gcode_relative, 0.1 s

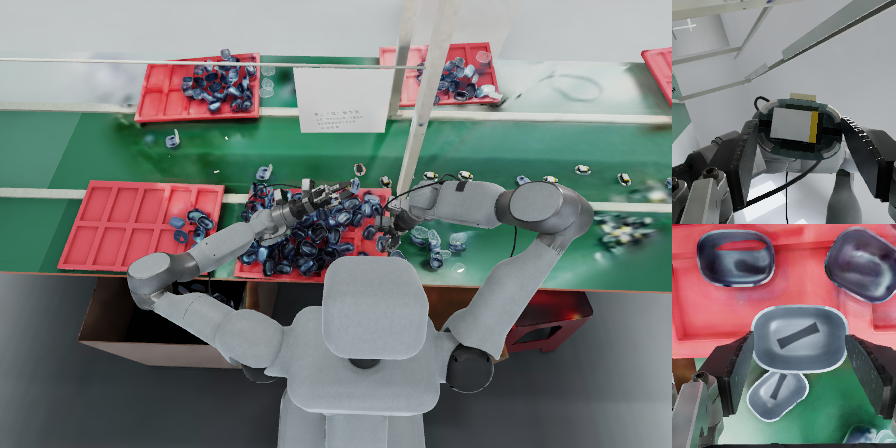R 414 -88 81, 3 25 -97, 99 -13 -1, 62. L 463 27 338, 19 -89 41, -21 37 90, 53. Camera -140 47 1247, 47 2 -88, 4 -100 0

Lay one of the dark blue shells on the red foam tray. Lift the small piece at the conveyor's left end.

T1 G91 G1 X0.6 Y4.1 Z-8.7 A0.0 B0.0 C0.0 S46.8
T2 G91 G1 X0.0 Y-0.1 Z-0.4 A0.0 B0.0 C0.0 S39.2
